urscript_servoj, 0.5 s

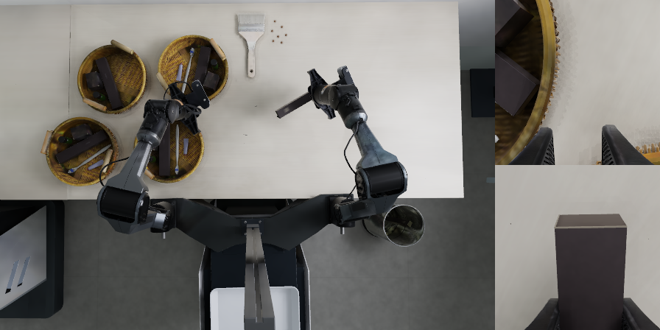R joints 11 104 -65 9 39 66, 381 -214 94, 28 15 -95, -84 -43 -32, 27. L joints -13 98 -61 -13 45 60, 340 178 122, 23 -22 -95, -90 -42 -13, 24. Camera 110 2 1146, 4 1 -100, -3 -100 -1
servoj([0.1833, 1.8183, -1.1306, 0.1622, 0.6893, 1.1544]) # right
rq_move(186) # right
servoj([-0.2308, 1.7069, -1.0714, -0.2276, 0.7844, 1.0414]) # left
rq_move(194) # left

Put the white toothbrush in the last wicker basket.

servoj([0.2717, 1.8011, -1.1037, 0.1204, 0.6484, 1.2949]) # right
rq_move(194) # right
servoj([-0.4577, 1.6854, -1.0420, -0.3228, 0.6936, 0.8619]) # left
